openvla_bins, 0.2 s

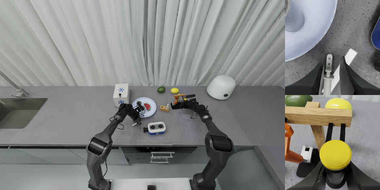R 349 65 931, -16 -17 97, 98 -16 13, 22. L -31 188 861, 31 48 82, 50 65 -57, 21. Camera 822, -2 -68 -73

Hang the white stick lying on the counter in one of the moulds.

128 128 129 128 128 128 0 128 129 131 127 127 130 57
